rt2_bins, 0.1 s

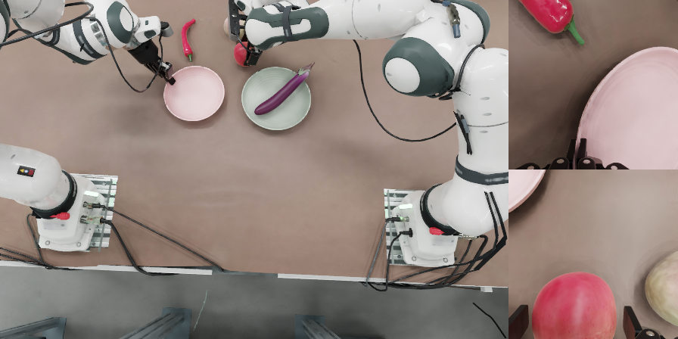R 509 32 38, -4 31 -95, 99 12 0, 88. L 403 273 29, -22 -40 -89, -45 -77 46, 6. Camera -178 -19 1064, 27 1 -96, 4 -100 1

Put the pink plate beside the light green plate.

0 128 128 128 128 128 128 1 128 128 128 128 128 128 255
